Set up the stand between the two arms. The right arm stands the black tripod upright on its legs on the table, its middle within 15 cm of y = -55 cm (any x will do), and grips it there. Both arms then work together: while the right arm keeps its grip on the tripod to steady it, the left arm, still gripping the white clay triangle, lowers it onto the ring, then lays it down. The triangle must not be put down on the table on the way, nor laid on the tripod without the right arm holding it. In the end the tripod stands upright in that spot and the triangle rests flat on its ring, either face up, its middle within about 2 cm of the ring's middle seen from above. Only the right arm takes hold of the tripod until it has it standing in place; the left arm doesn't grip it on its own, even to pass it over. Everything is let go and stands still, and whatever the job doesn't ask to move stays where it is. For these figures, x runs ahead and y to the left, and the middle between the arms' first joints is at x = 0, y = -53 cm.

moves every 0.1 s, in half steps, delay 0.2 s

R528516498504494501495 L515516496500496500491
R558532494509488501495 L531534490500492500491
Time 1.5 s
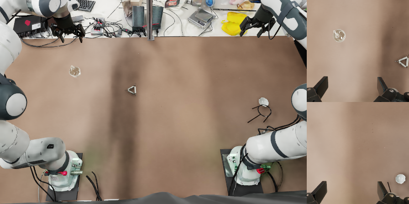C566 R624676422493600498600507501088e634620305 L393685421493600496600507506088e373621306

R602556486518478503490 L556560483501484498483
R635572475525472503494 L575578477501478498491
R652582457530466506489 L587592470502472497483
R651584444533462508495 L595598466502468497490
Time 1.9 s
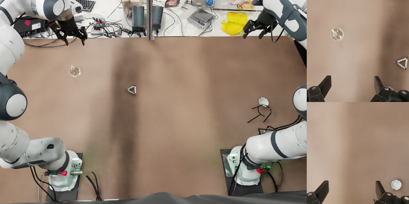C566 R636683424493600503599506511078e636619302 L398692419493600496599507512072e374621306

R638584435535458512490 L594600463502464497483
R630584432536456515495 L594598463502462497490
R622586429538454519489 L594598463503460495483
R618586429537454521494 L595598466503460495490
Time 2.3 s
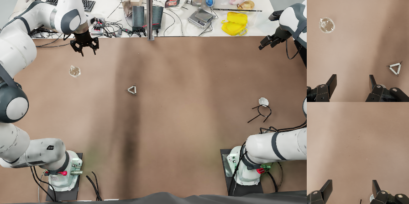C566 R662698418488598516594506533067e640618293 L412707415494600496596507528055e376621306

R614588424537454524489 L595598466502458494483
R611586419536454525494 L593598468502458494491
R602586413535454527489 L593598468503458495483
R597588407532454527495 L594600470502458497490
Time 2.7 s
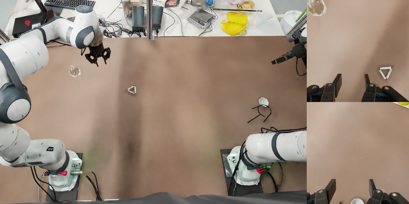C566 R682712405471592527581509558056e644618289 L427722410496600497588505547038e378622308

R582590396528452529491 L591600471504458498485
R571590388527452531500 L589600474503460500492
R555586380524454532495 L585602476504462501493
R547582374522454532500 L584604478504464501500
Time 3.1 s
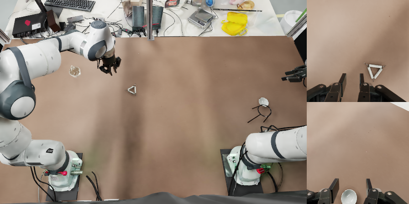C566 R696727386450581531562509578047e650619294 L441738404500600497576502566023e381625314

R539580371517456531500 L579610482504466501500
R534582370516458533500 L573614483504466501500
R521588376512462532500 L556610490503470502500
R509596375510464531500 L543606494503474502500
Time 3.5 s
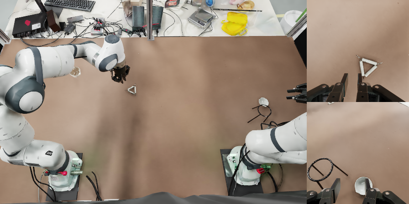C566 R701739363431569524540509591046e658625308 L454754400501600498562501578021e385630321

R484594404506468526500 L528584502505482503500
R466584427504472522500e583540497 L519566508505488503500
R459556464501480516500 L511544512505492503500
R466528486503490507500 L507530515504496501500
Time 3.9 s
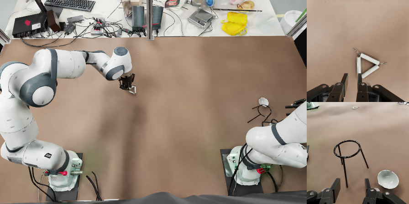C566 R699755345419557514523510597046e669633318 L460769397501600498553502585021e389636328

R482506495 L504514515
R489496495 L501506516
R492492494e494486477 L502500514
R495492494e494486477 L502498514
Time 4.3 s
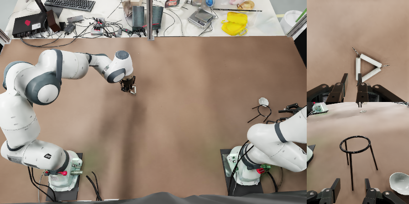C566 R696760344416553512520510598046e675636317 L460773397501600498552501586021e390638331

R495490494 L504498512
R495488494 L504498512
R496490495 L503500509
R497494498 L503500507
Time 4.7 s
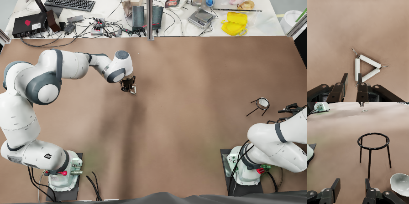C566 R695760344416554511518509598046e675635315 L460773398501600499552501585021e391638331

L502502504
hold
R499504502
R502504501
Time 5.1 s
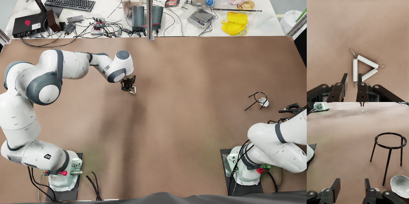C566 R695758343417555511519508598046e674633314 L461773399500600500552500586021e391638331

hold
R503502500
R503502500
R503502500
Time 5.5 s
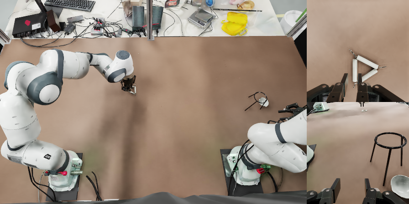C566 R695758344417555511519509598046e674633314 L461773399500600500552500586021e391638331

R503502500
R503502500
R500504524 L500504500
R497504547502502501500 L500510500
R493504576503504500500 L500516500
R491506601503506500500 L500520500
R490506605504508501500e509512516 L500520500
R477516603504508501500e510512514 L502524501
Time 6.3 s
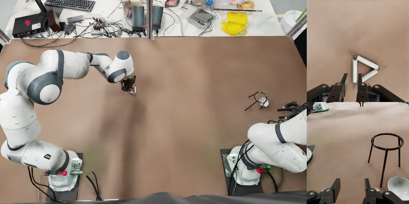C566 R694758349417555511519509598046e674634314 L461774399500600500552500586021e391639332

R466524594506510502500 L502524501
R465526578508512503500 L503522502
R463528557507512505500 L503524502
R463528540505510503500 L503522502
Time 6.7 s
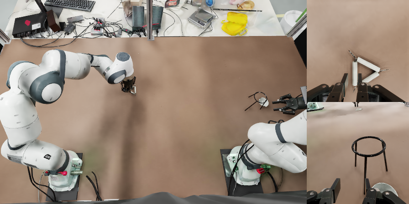C566 R689761362418556512520508598046e673634316 L460778399500600500552500586021e392640333

R465524529505508503500 L503520502
R467520526503508502500e505502496 L503520502
R470516525503508502500e506500495 L503520502
R473514525505508503500 L502518501
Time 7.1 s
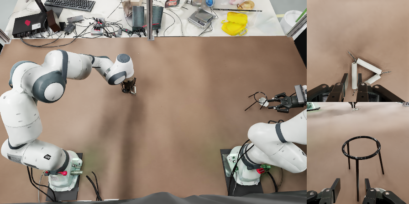C566 R685764365418556513521508598046e674635317 L460781399500600499552500586021e393642334

R477510518505508503500 L502516501
R479510517505508503500 L502514501
R479510517505508503500 L502512501
R479508520505508503500 L503510502
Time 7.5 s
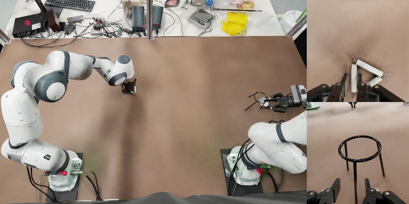C566 R682766366418556513521508597046e674635317 L461783399500600499552500585021e393643335

R482506519505508503500e506500492 L503506502
R487504518505508503500e507500490 L502504501
R491502516505508503500
R494500513503508502500
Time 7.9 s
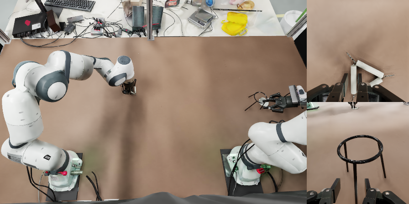C566 R680768367418556513521508597046e674635317 L461784399500600499552500585021e393644336

R495500511503506502500
R494500513503506502500
R494500513503506502500
R496500509
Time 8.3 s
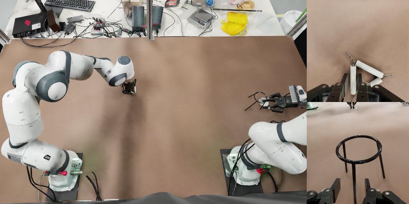C566 R680768367418555514522508597046e675635316 L461784399500600500552500586021e394644336

R497500505
hold
hold
hold
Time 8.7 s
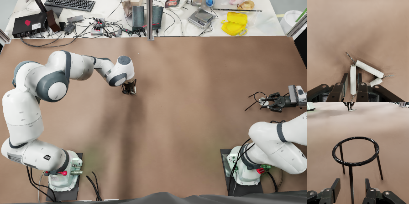C566 R679768368418554517524507597046e675635316 L461785399500600500552500586021e394644336

R500500500501498498460 L500500500500500500479
R500500500501498498460 L500500500500500500479
R500498500501498498460 L500500500500500500479
R501498498500498500473 L500500500500500500490
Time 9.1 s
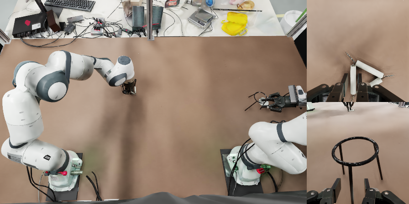C566 R679768369418555517524507597027e675635316 L461785399500600500552500586010e394644336

R501498498500498500489 L500500500500500500491
R501498498500498500495 L500500500500500500491
R501498498500498500495
R501498498500498500495
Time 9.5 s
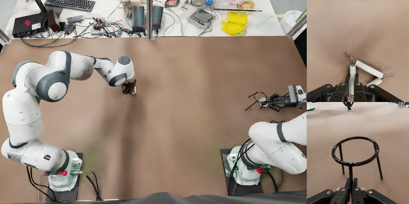C566 R679768369418555517524507597006e674635316 L461784399500600500552500586010e394644336

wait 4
R501478498 L500476500
R501460498 L500454500
R501432498 L500420500
R501410496 L497390493
R500406493 L492382487
R499410487 L488384482
R499440484493502500495 L485418480494502501491
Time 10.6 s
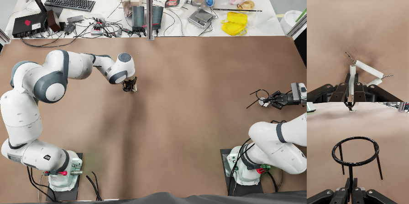C566 R680758370418554517523504597006e672632313 L463775402500600502551498586010e393641333

R495466482493502500495 L484452477493502500491
R492488480492502501495 L486480475491504499491
R492498480492502501495 L487494474491504499491
R494498481492502501495 L488496475490504498491
